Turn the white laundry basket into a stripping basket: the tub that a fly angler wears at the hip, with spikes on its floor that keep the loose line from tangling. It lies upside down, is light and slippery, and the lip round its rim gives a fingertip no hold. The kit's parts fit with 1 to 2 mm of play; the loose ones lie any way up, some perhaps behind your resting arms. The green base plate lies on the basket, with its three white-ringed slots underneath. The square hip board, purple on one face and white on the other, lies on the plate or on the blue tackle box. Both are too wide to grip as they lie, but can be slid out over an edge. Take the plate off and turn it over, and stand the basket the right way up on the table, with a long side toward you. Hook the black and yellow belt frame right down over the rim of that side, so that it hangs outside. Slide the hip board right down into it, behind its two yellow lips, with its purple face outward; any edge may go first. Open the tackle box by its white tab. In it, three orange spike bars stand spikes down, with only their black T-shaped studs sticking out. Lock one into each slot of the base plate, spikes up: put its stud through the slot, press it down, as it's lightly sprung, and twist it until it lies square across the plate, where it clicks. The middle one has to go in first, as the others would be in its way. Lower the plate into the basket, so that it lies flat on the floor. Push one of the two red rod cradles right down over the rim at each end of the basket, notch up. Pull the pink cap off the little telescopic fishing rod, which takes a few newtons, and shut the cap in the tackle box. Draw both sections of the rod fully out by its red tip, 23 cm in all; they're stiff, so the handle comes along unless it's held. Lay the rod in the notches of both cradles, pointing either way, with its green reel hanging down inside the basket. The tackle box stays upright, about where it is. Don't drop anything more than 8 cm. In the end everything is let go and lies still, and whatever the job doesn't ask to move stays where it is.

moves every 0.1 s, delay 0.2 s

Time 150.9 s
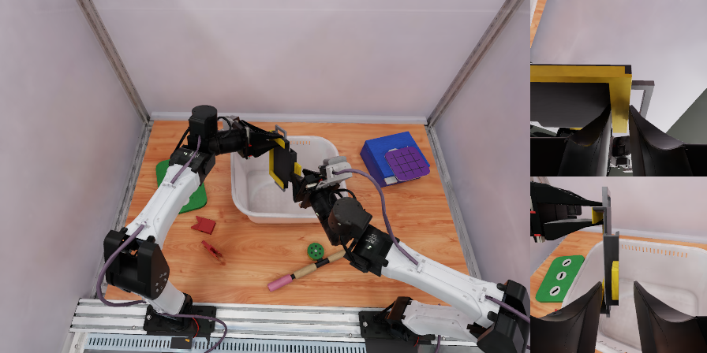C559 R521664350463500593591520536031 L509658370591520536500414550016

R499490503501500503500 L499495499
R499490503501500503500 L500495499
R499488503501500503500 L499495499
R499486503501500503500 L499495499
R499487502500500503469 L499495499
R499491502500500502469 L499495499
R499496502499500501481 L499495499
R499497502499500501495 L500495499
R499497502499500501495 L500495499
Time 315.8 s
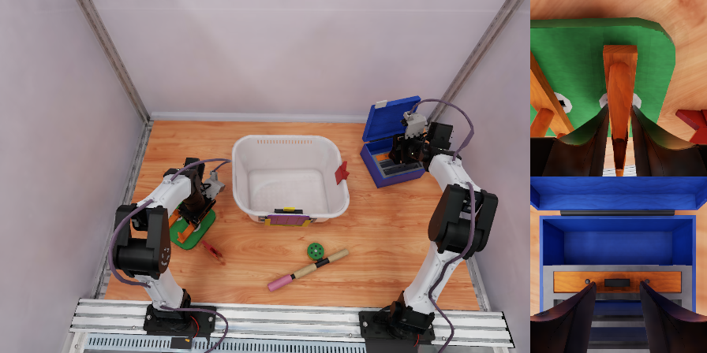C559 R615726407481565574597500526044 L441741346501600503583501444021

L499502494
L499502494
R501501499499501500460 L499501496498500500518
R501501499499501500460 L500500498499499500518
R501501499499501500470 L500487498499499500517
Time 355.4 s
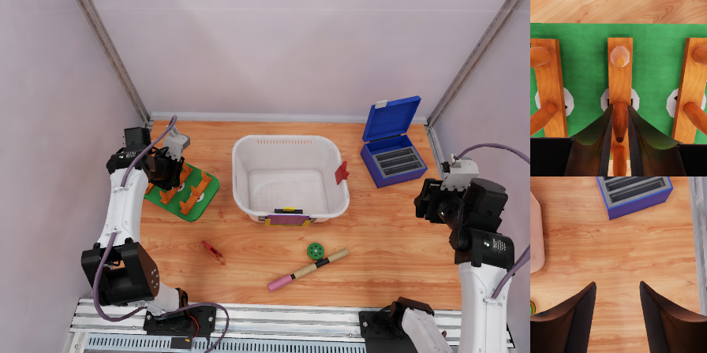C559 R604682339505558581600500493044 L434701366525584548589500454013

L523476501496486501490
L524479501497486502490
L528477504499486502490
L525476505502488503490
L529477506503488503490
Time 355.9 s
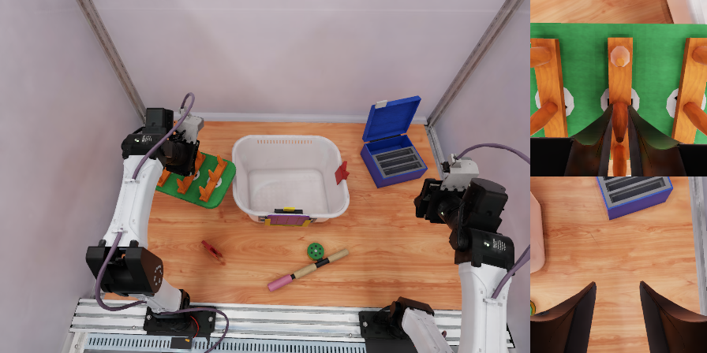C559 R604682339505558581600500493044 L448690368521585548593496465013

L529480505503487503490
L534480506503487503490
L540483506504487502490
L540485505504487502490
L539487505505486502490
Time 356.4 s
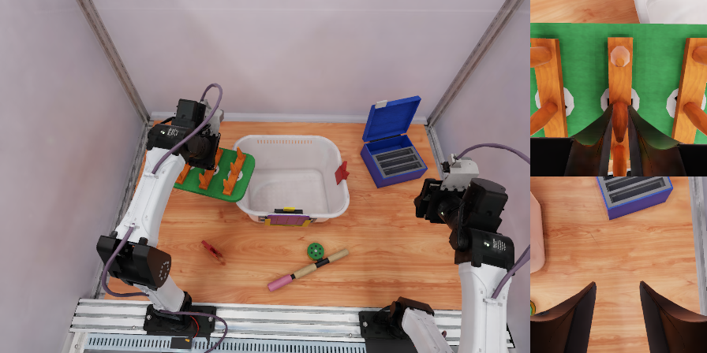C559 R604682339505558581600500493044 L463686369517586548596496472013

L538488505505486502490
L537490505506486502490
L537491505506486502490
L523490505506488502490
L523490505507489502490
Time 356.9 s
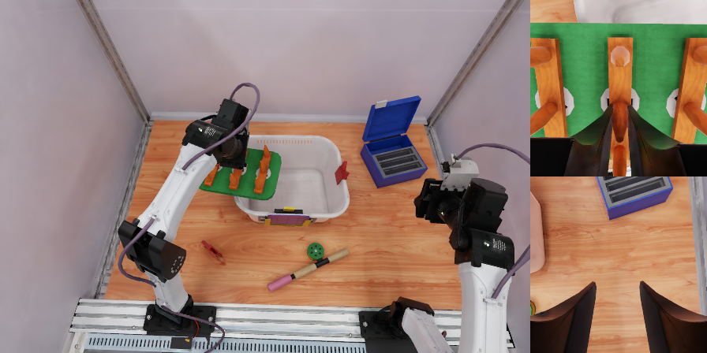C559 R604682339505558581600500493044 L483687369514586548598495480013

L525491504507489502490
L532492504507488503490
L526491504507491502490
L525494502506491502490
L517493502506491503490
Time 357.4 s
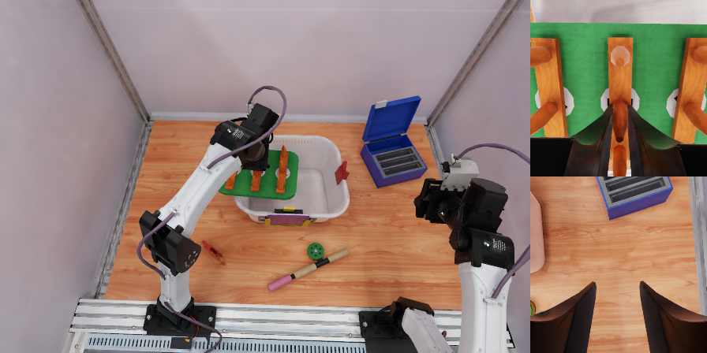C559 R604682339505558581600500493044 L497689369510586550599495488013

L517490505508491503490
L517491505508492503490
L515491502507493503490
L510490502507494503490
L506488504507494503490
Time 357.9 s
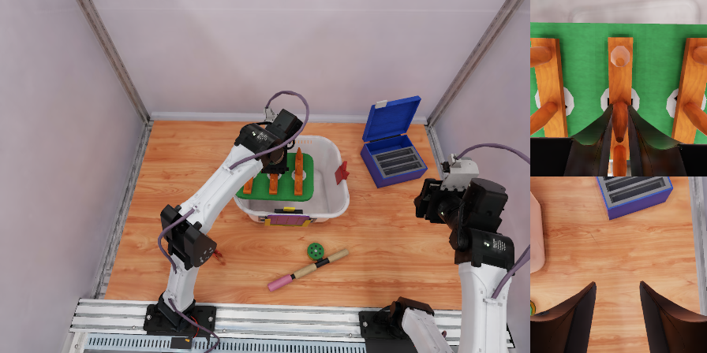C559 R604682339505558581600500493044 L507692368508587550600495493013

L503488503507494503490
L503487504507495503490
L503488503507495503490
L503488503507496503490
L502488503507496503490
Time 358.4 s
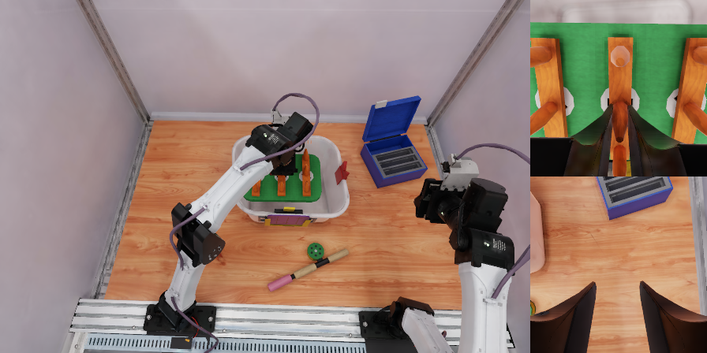C559 R604682339505558581600500493044 L512693368506587550600495496013

L499487503507496503490
L497486503508497503490
L495485504508497503490
L495485504508497503490
L495485503508497503490
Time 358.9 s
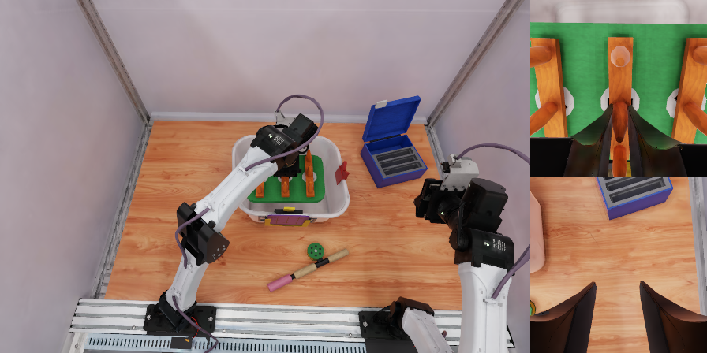C559 R604682339505558581600500493044 L514694368506587549600495498014

L495485503508498503490
L495485503507498503490
L495485503507498503490
L495485503507498503490
L495485503507498503490
L495485503507498503490
L495485503507498503490
L496485503507498503490
L496487503506498502490
L496491503504498501490
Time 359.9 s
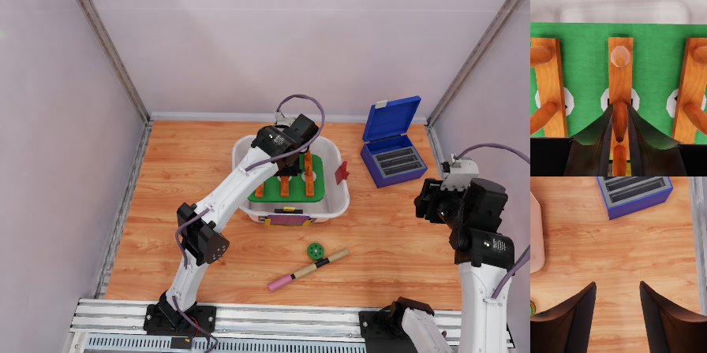C559 R604682339505558581600500493044 L514693368504586551600496498013

L495495502503498501490
L496495502
L496495502
L496495501
L497495501
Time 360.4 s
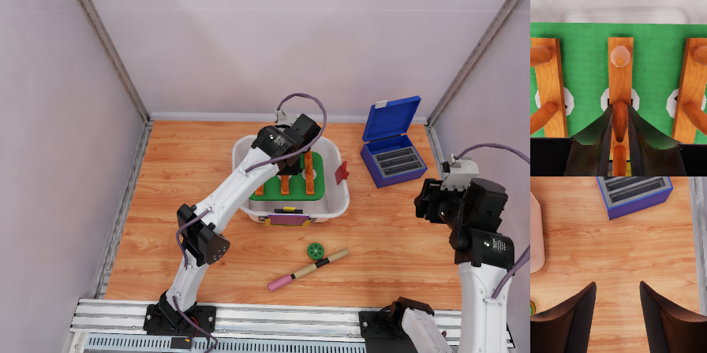C559 R604682339505558581600500493044 L514692368503584554600497499013

L497495501
L497495501
L497495501
L497495501
L497495501
L497495501
L498496500
L498496500
L498496500
L501508504500500500490
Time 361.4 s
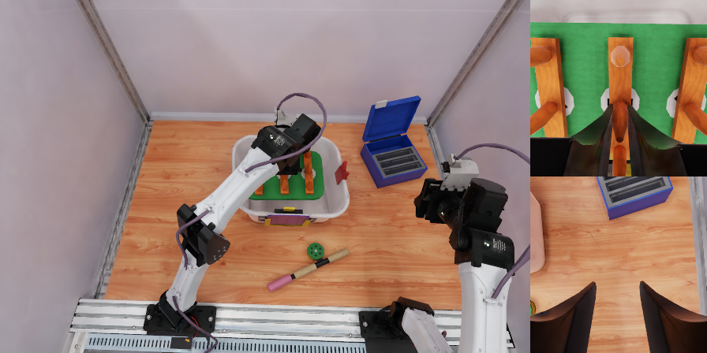C559 R604682339505558581600500493044 L513692369502584554600498500014

L504519508
L508533512499499501490
L511541517
L511532517500499500490
L511539518
L511546518499498500490
L508541515
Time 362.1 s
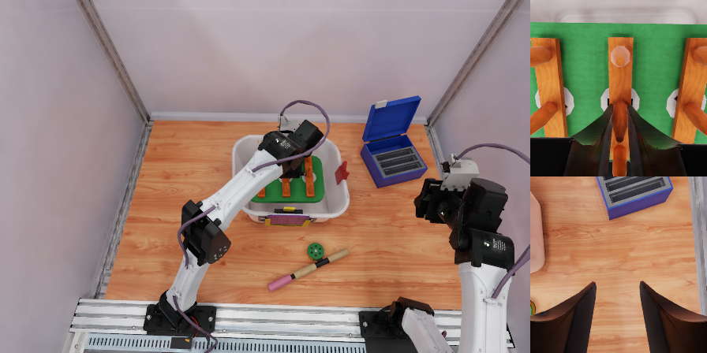C559 R604682339505558581600500493044 L515701371500585553600500500014

L507544513
L506547510
L503540508
L503538508
L505533510503499497490
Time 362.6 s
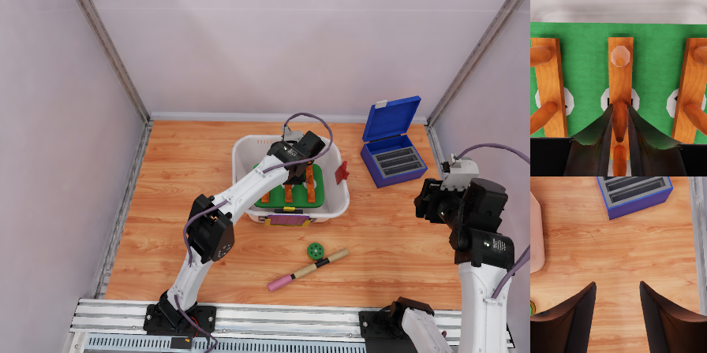C559 R604682339505558581600500493044 L517716372498586550600502500014

L505525510503499497490
L503524508502499498490
L503523508502500497490
L501526507
L499527504
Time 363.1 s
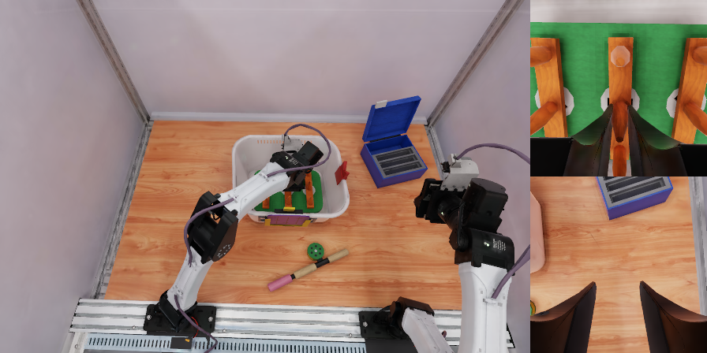C559 R604682339505558581600500493044 L518726373499586551600501500014

L500523505
L501522506
L500520505
L499521504
L498522503
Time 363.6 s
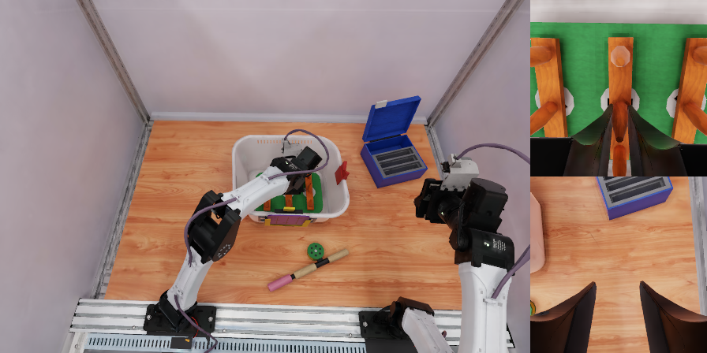C559 R604682339505558581600500493044 L519731374500585553600500500014

L497523502
L496524501
L497524502
L497523502
L497520502
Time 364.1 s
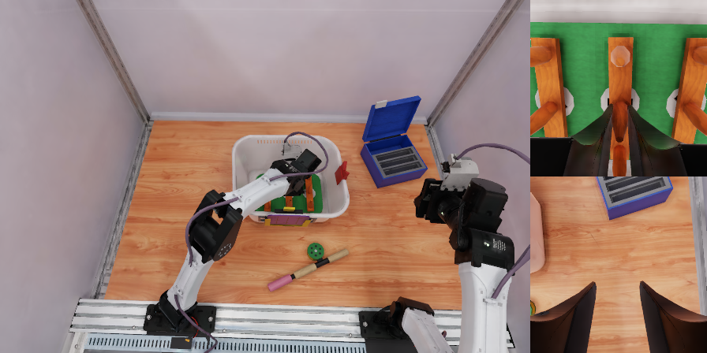C559 R604682339505558581600500493044 L519734374500585553600499500014

L497517502
L497515502
L497514502
L496514502
L496514502
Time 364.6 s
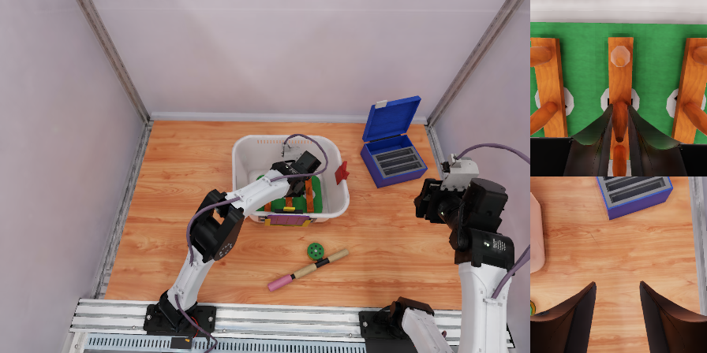C559 R604682339505558581600500493044 L519736374501585553600499500014

L496514501
L496514501
L496514501
L496514501
L496514501
L496514501
L496513501
L496512501
L496512501
L496512501
L496512501
L496512501
L496511500
L497511500
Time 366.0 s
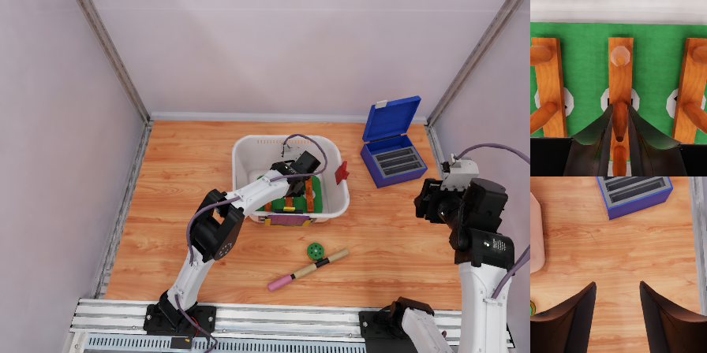C559 R604682339505558581600500493044 L519737375501585553600498501014

L498506500499500501527
L499501500500500500527
L499501500500500500525
L498501498
L498488497
L497476496
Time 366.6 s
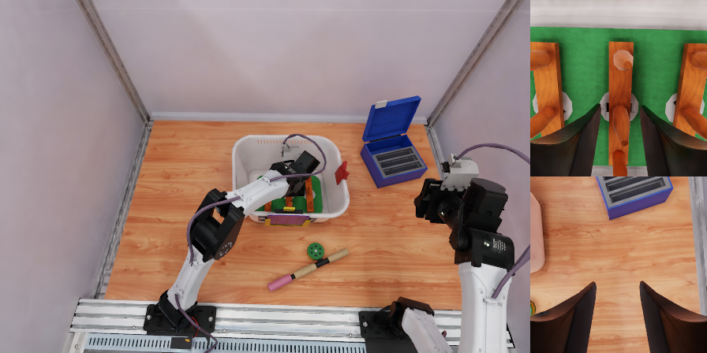C559 R604682339505558581600500493044 L519737376502584554600497501039

L497461495
L497448496
L490444495
L480447492
L464460489496501503500
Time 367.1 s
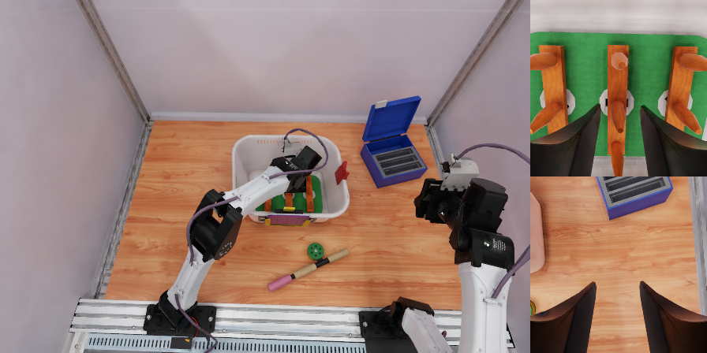C559 R604682339505558581600500493044 L520731377502584554600497501039

L454465490497502502500
L451473491497504501500
L451484489497505501500
L471499492498506499500
L489510494500506498500
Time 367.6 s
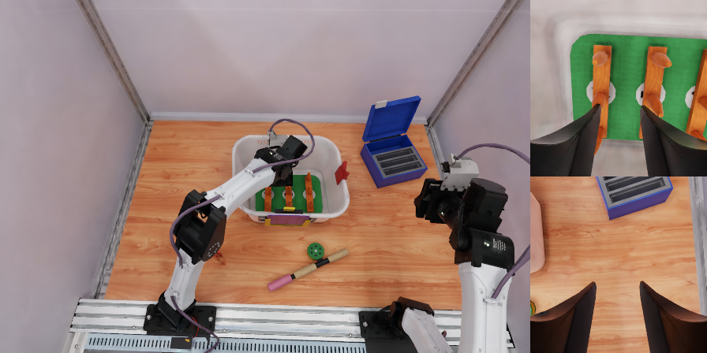C559 R604682339505558581600500493044 L506724377497586551600501504039

L503507495501506497500
L508506497502505497500
L509502499502504496500
L509505498502504497500
L507504496501504498500
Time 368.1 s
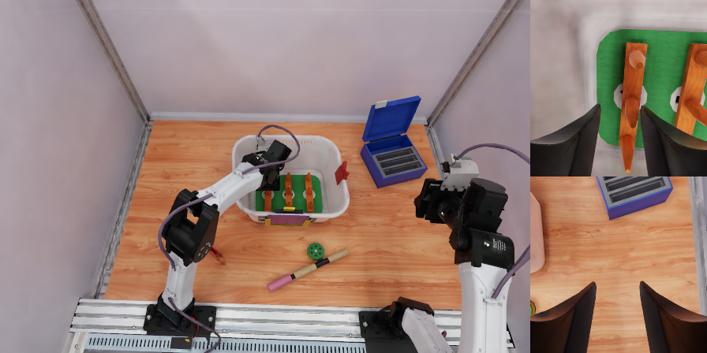C559 R604682339505558581600500493044 L498731376497587550600502503039

L507504495500504498500
L506503496500504498500
L506504495499504499500
L506505494499504499500
L506506494499504499500
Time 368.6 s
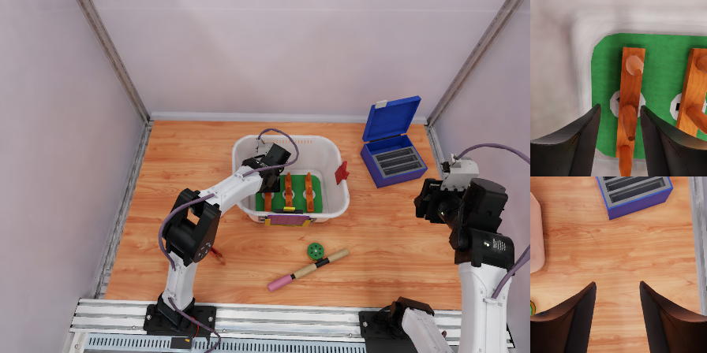C559 R604682339505558581600500493044 L499734377498586552600500503039

L505508494498504499500
L505507493498504500500
L506504494498504500500
L506503493497504500500
L504503493497503500500
